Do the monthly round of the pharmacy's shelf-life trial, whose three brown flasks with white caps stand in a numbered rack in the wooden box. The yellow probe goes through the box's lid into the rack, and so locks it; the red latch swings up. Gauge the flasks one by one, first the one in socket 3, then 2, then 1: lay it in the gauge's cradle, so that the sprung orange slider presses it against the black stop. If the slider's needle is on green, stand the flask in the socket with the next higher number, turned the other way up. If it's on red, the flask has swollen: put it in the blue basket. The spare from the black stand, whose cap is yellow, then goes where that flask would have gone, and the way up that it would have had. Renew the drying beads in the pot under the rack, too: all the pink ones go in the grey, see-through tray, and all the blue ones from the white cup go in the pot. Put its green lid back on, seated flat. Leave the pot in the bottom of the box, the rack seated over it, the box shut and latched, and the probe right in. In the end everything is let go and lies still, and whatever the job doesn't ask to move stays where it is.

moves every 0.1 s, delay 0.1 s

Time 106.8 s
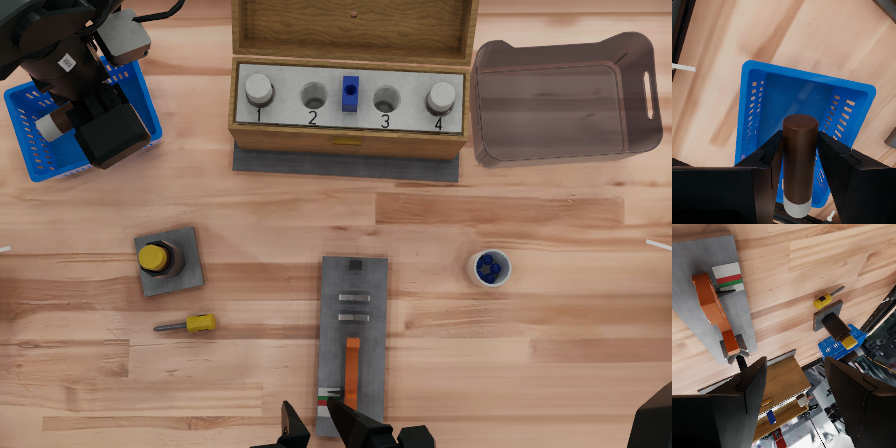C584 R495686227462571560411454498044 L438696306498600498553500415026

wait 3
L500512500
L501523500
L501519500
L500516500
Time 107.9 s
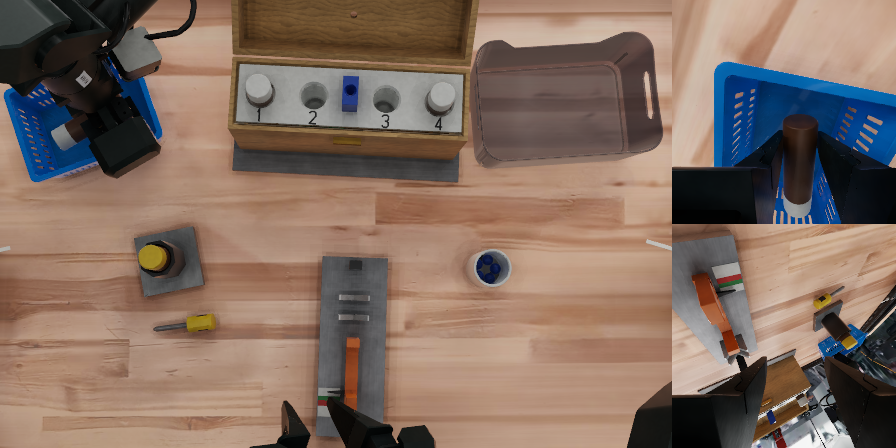C584 R495686227462571560411454498044 L438707305498600498553500415026

L500508500
L500509500
L500507500
L501505500
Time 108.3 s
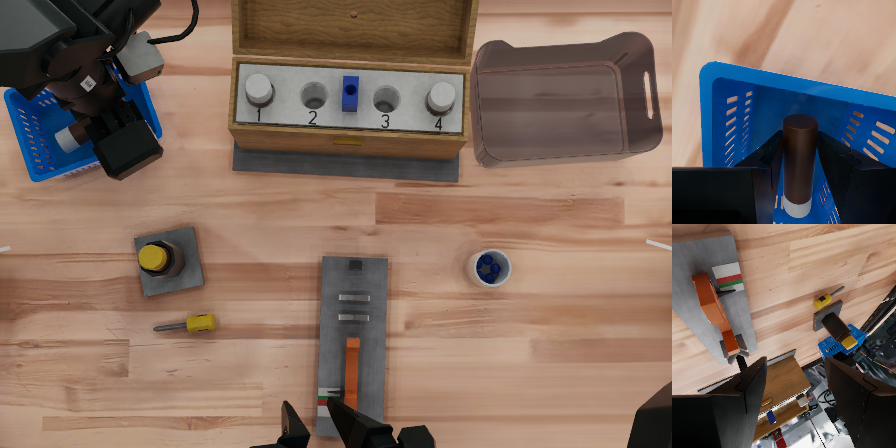C584 R495686227462571560411454498044 L438710305498600498552500415026

L501505500
L500505500
L500505500
L500505500
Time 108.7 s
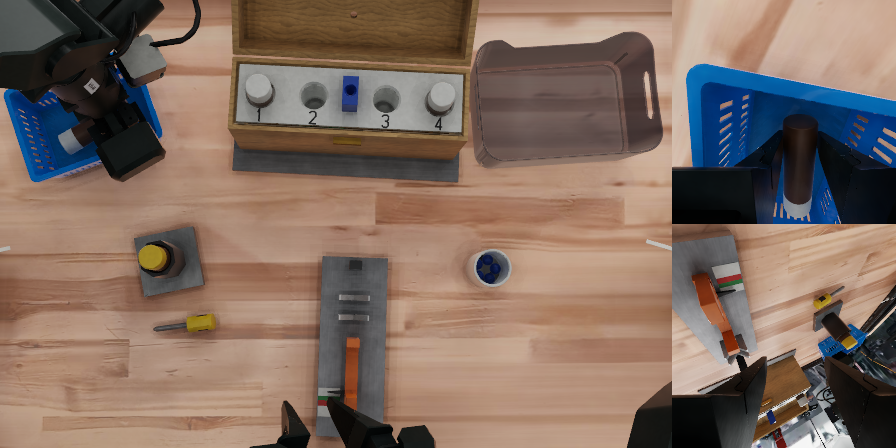C584 R495686227462571560411454498044 L438712305498600498552500415026

L501503500499500500514
L500501500499500500511
L500500500500500500510
hold
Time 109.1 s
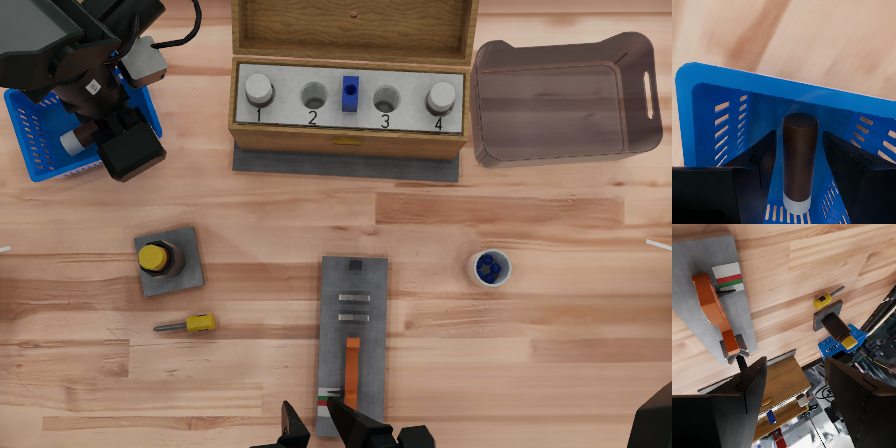C584 R495686227462571560411454498044 L438713305497600498553500415036

hold
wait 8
L500485500
L499469500
L500460500
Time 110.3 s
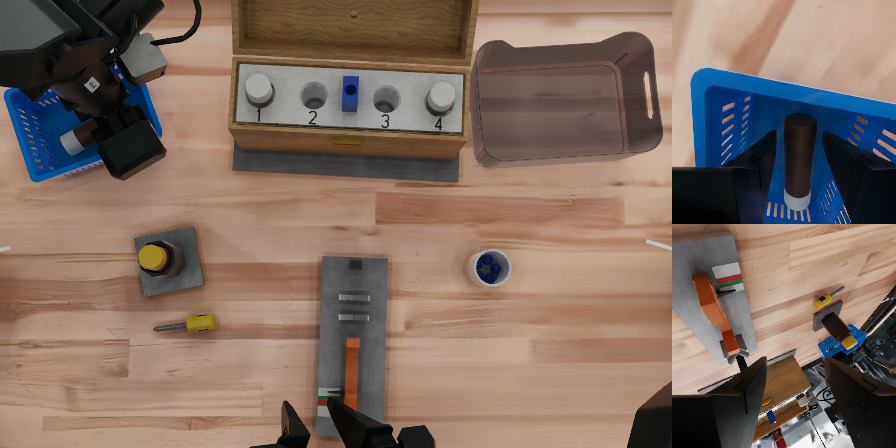C584 R495686227462571560411454498044 L438707305498600498553500415036

L500461499
L506474486502502495508
L511488472504505490508
L512496469504506489505
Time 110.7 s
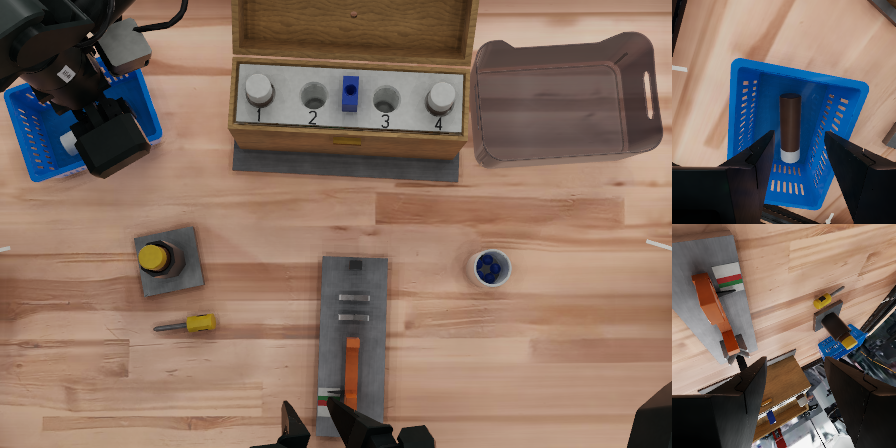C584 R495686227462571560411454498044 L440697300503600501550499413043

L512494470505505488500
L513491468505505487500
L511492472504505489500
L510492472504505489500
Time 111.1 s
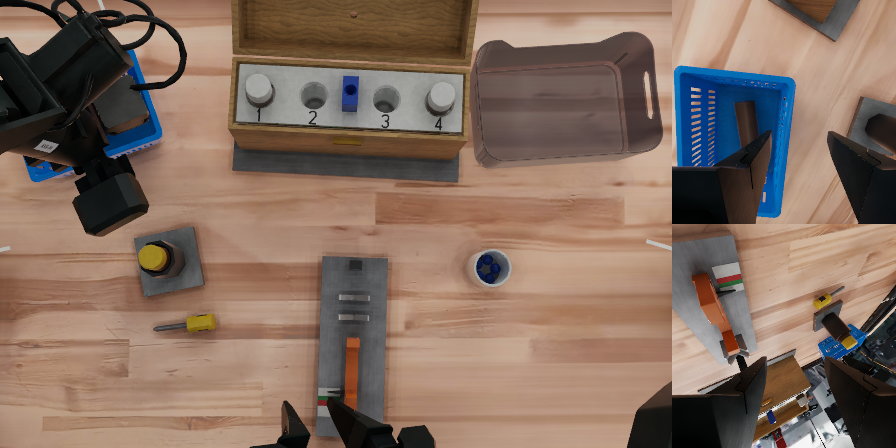C584 R495686227462571560411454498044 L445694288520598507543497410043

L511491469505506488500
L510492473504505489500
L509493474504505489500
L508493473505505489500
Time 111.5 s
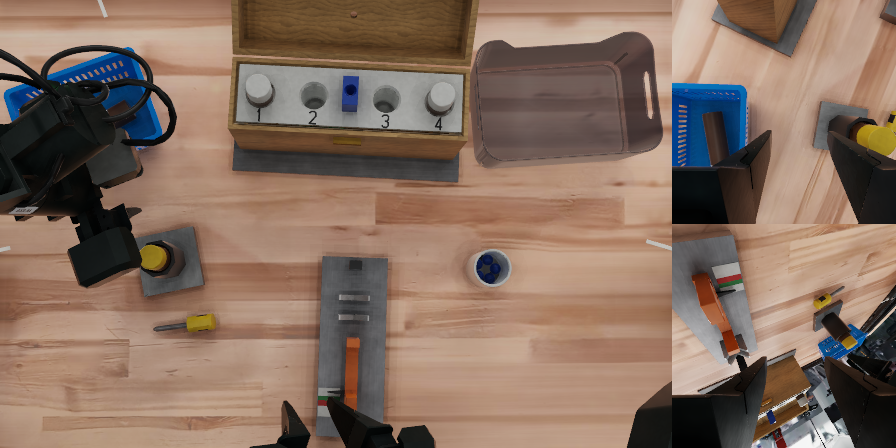C584 R495686227462571560411454498044 L449690278535593511536497407043

L507495473504505490500
L503497485502502494500
L502499489502501495500
L503499487502502495500
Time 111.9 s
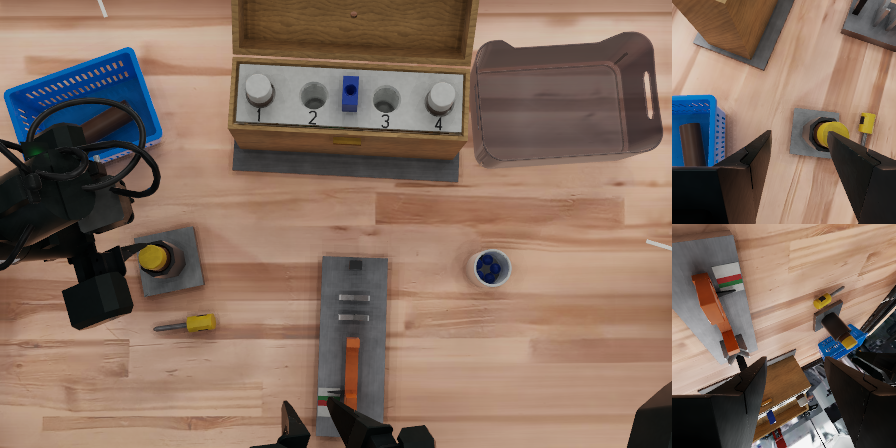C584 R495686227462571560411454498044 L451689270545588513531498405043

L503500486502502495500
L502499489502502496500
L501500492501502497500
L501500493501501497500
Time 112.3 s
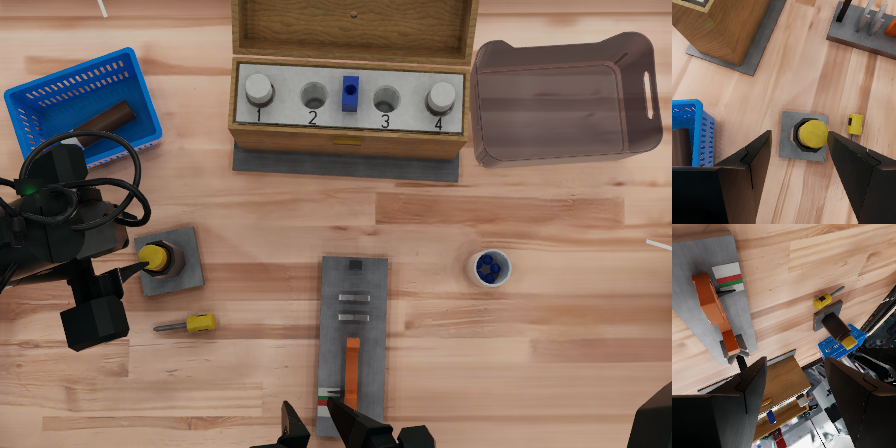C584 R495686227462571560411454498044 L452689265551585514528499404043

L501500495
L501500495501501498500
L501500495
L500501494501501498500
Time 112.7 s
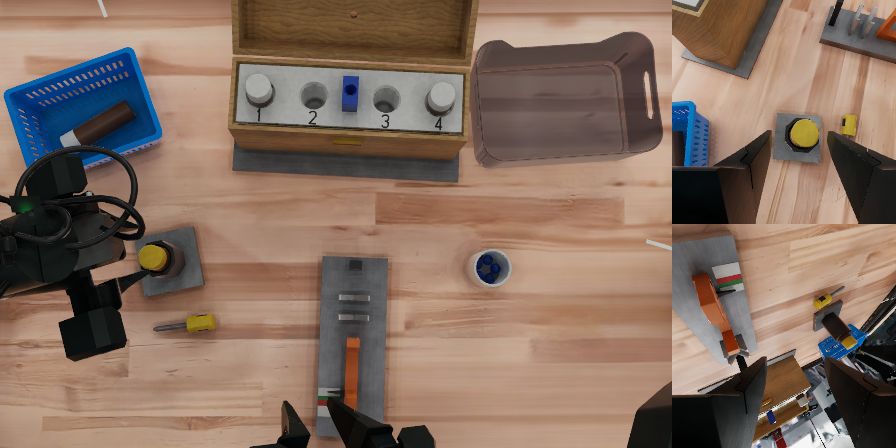C584 R495686227462571560411454498044 L452689263553583514527499404043

L500500496
hold
hold
hold
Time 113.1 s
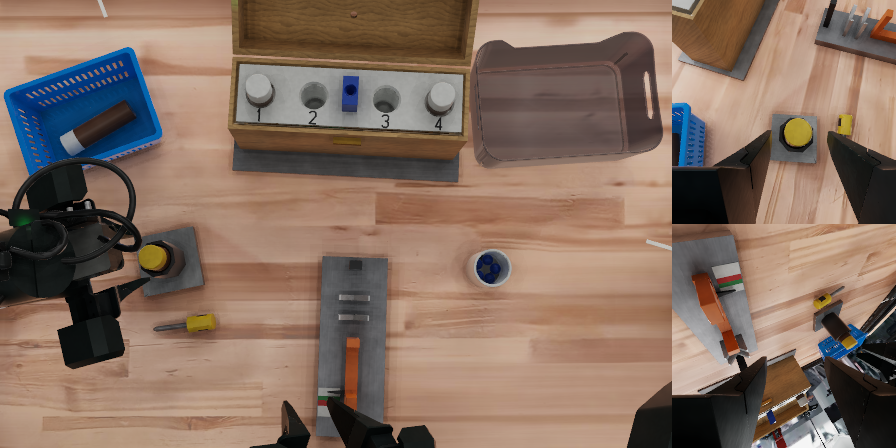C584 R495686227462571560411454498044 L452689262554583515527500404043

hold
L502506500
L503511501500500499500
L503513501
L503511501
L502508501
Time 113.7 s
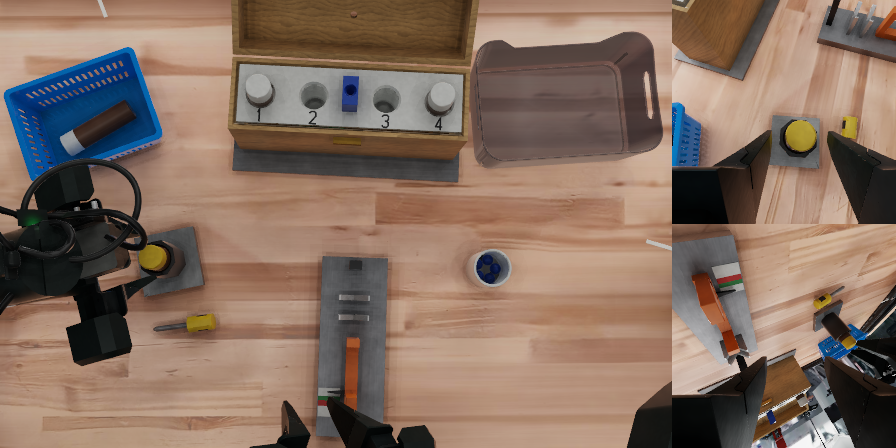C584 R495686227462571560411454498044 L453693263555582515527500404043

L501507500
L501507500
L502506500
L501506500
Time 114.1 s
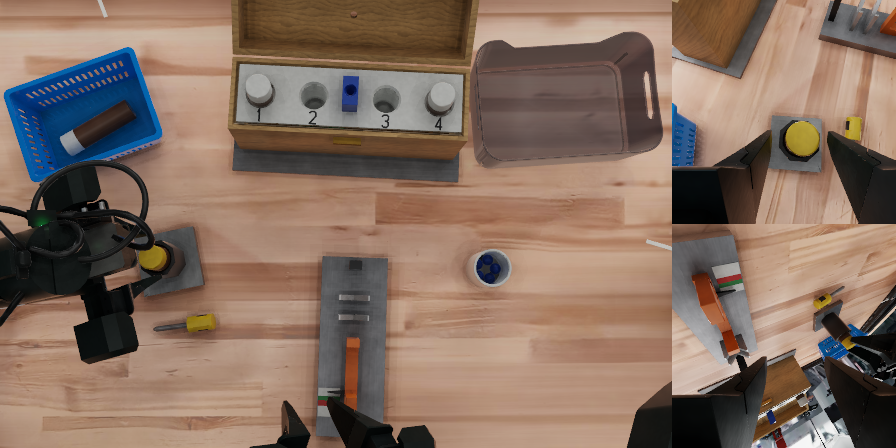C584 R495686227462571560411454498044 L454695263555582515527500404043

L501506500
L501505500
L500503500500500500460
L499501500500500500460
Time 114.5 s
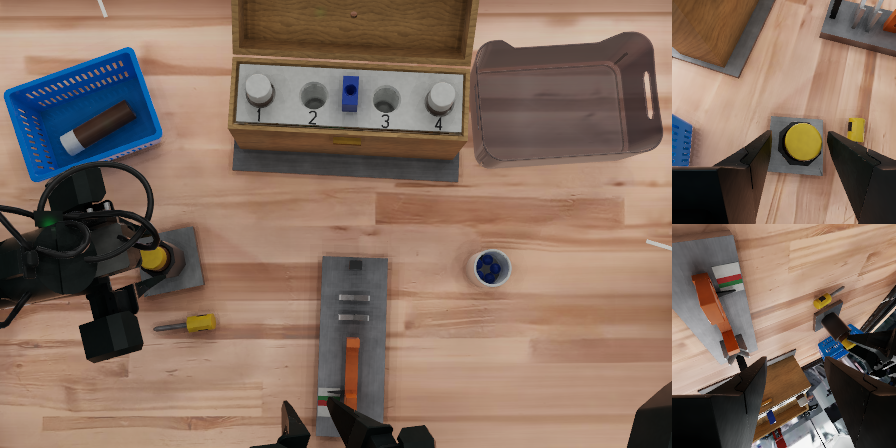C584 R495686227462571560411454498044 L454697263555582515527500404031

L500501500500500500469
L500501500500500500475
L500500500500500500475
L500500500500500500475
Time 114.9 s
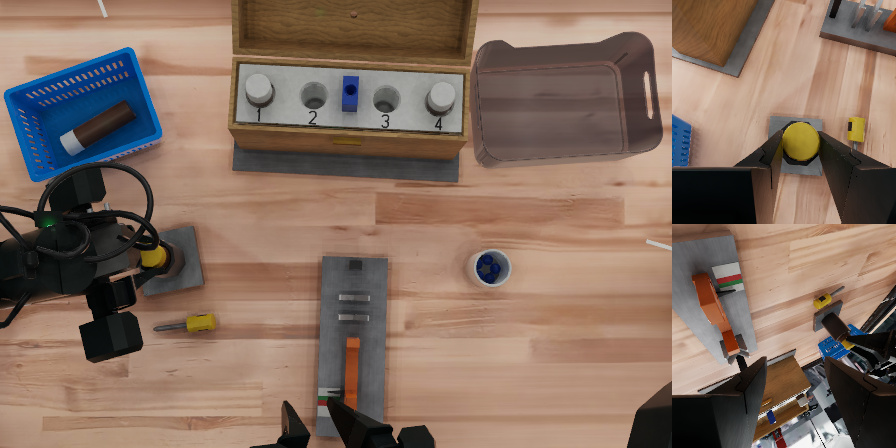C584 R495686227462571560411454498044 L454697263555582515527499404026

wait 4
L500483500
L499467500
L500456500
L500456500
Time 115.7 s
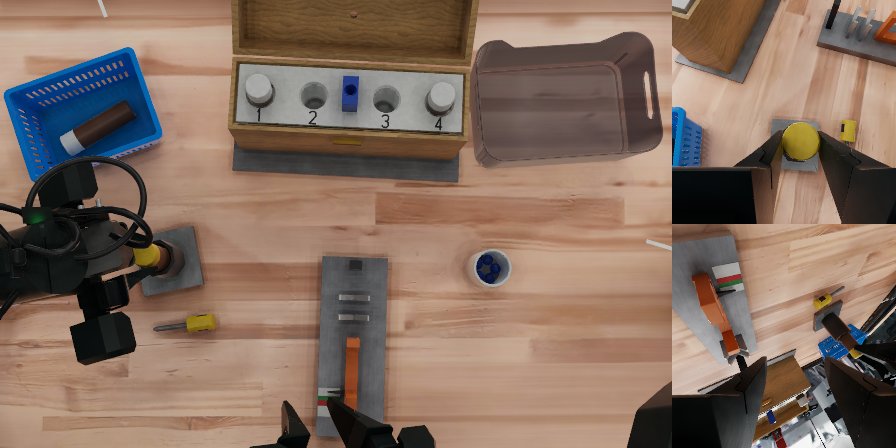C584 R495686227462571560411454498044 L454687263555582515527500404026

L512467505500501499490
L524478510500502498490
L531483513500502498490
L521489509
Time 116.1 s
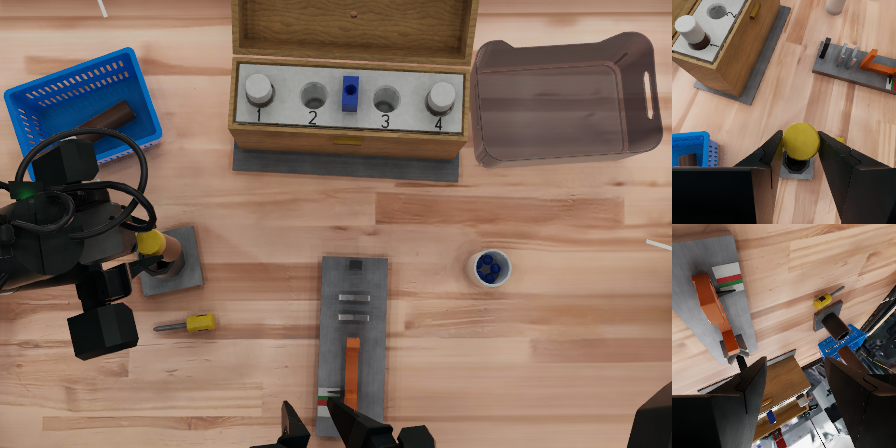C584 R495686227462571560411454498044 L462676267557581514526499403026

L520490509500502499490
L526488511499503498490
L532483514499503497490
L520489509
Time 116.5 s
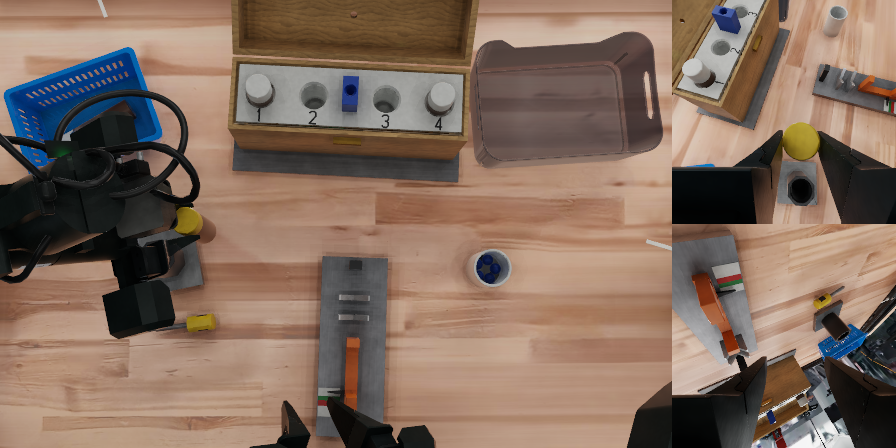C584 R495686227462571560411454498044 L472672271559580512523497403026

L520490509501502499490
L526489512500502499490
L532486515500503498490
L520491510
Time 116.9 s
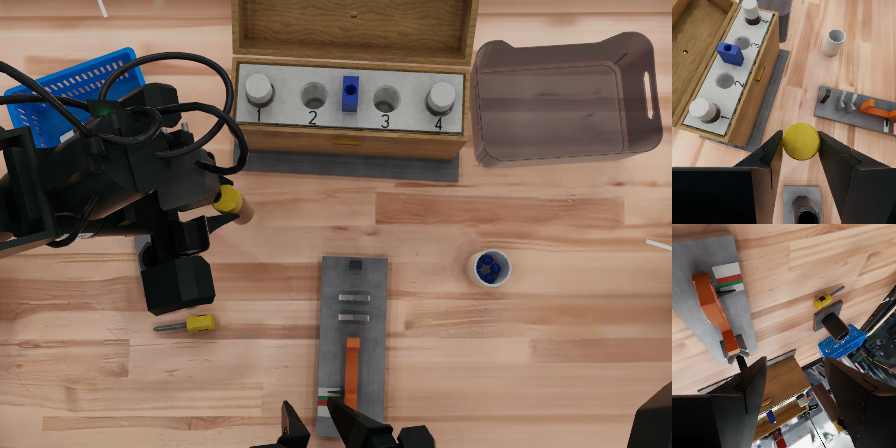C584 R495686227462571560411454498044 L481668276560579510521496402026

L520493510500502499490
L526491514500502499490
L532488517500503498490
L520493511
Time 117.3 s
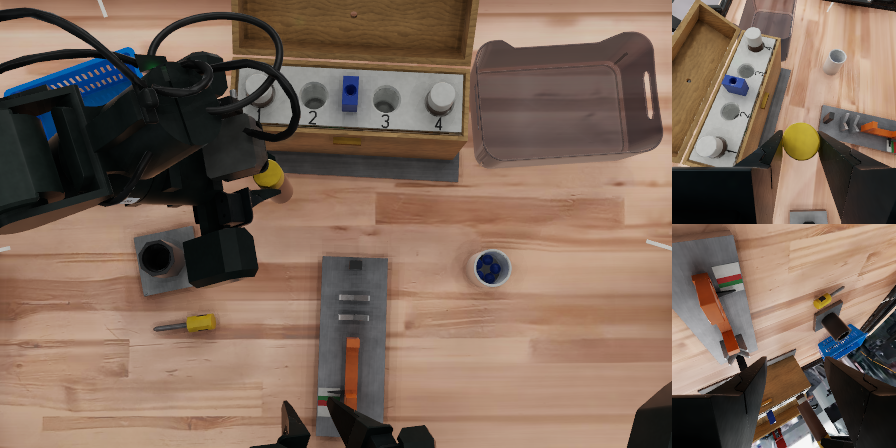C584 R495686227462571560411454498044 L491665281562578508518496402026

L520495511500502499490
L526495515501503499490
L532493519501503499490
L520495512
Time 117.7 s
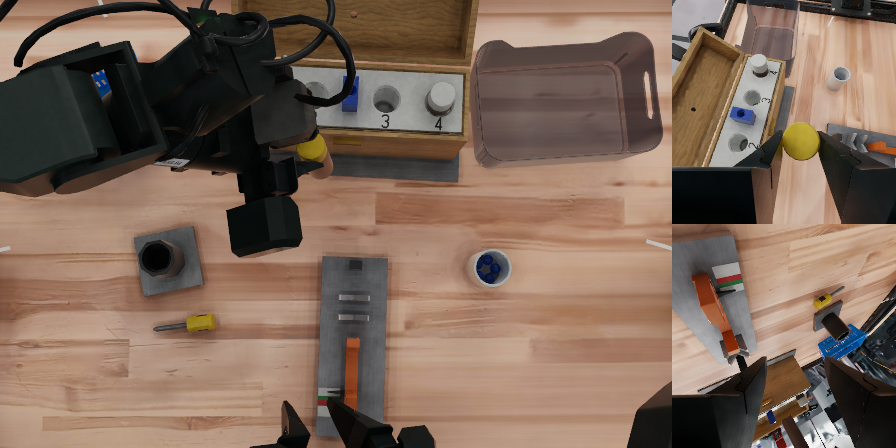C584 R495686227462571560411454498044 L501663287563577506514496401026

L519498513500502500490
L524500519501503501490
L527500521501503501490
L518500514
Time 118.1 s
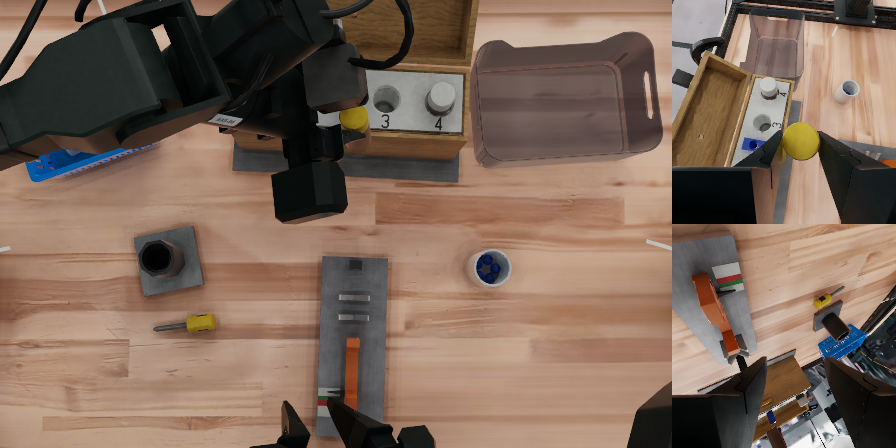C584 R495686227462571560411454498044 L510663294562578505511497401026

L511503513501501501490
L508507513501502503490
L507507513501502503490
L506506511
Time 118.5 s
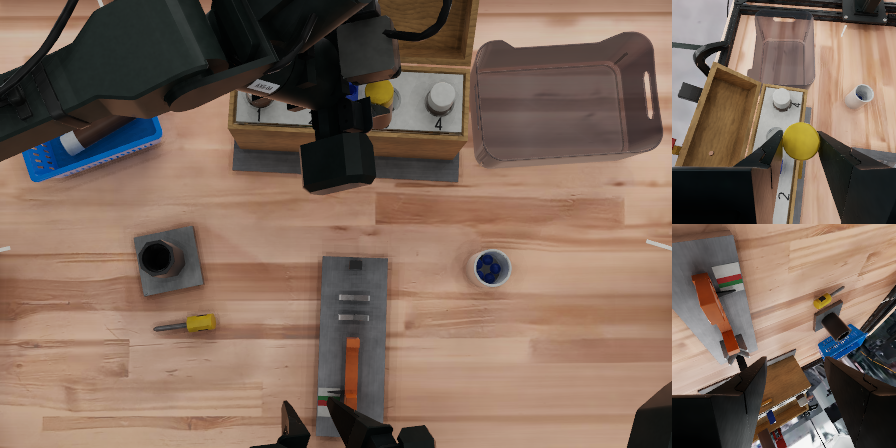C584 R495686227462571560411454498044 L513665299560580504509498400026

L505503508501500501490
L504503507501500502490
L503502505
L503502504
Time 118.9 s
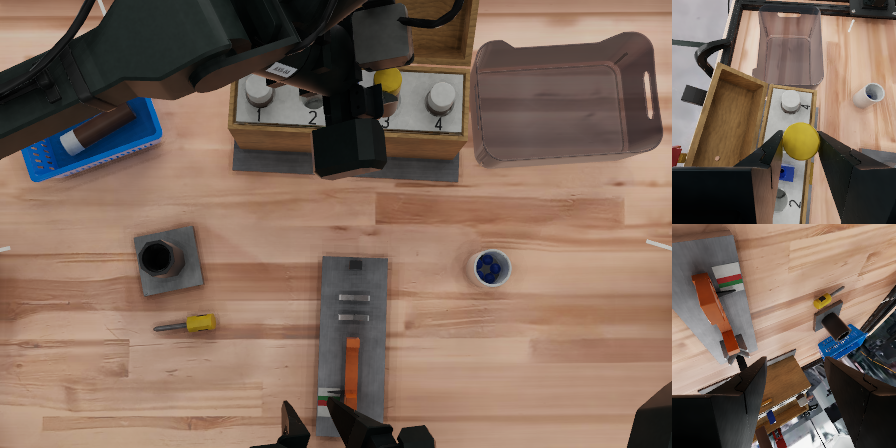C584 R495686227462571560411454498044 L515667302558581504509499400026

L503503504501501501490
L503502504
L502502504
L502501504
